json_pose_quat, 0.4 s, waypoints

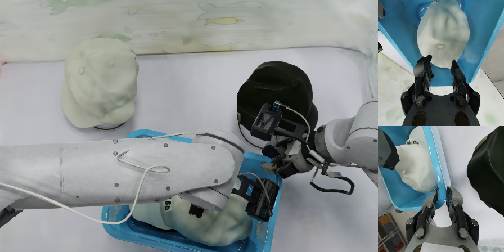R 378 -153 174, 0 59 -81, 80 -48 -35, 21. L 316 -19 208, 0 -1 -100, -91 41 0, 44. Camera 201 15 1034, 29 -1 -96, -5 -100 0
{"right": {"position": [0.378, -0.153, 0.174], "rotation": [0.276, -0.849, -0.427, -0.141], "gripper": 0.021}, "left": {"position": [0.316, -0.019, 0.208], "rotation": [0.000, 0.545, -0.838, 0.003], "gripper": 0.044}}

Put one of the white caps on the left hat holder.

{"right": {"gripper": 0.000}, "left": {"position": [0.315, -0.019, 0.194], "rotation": [-0.001, 0.550, -0.835, 0.001], "gripper": 0.000}}
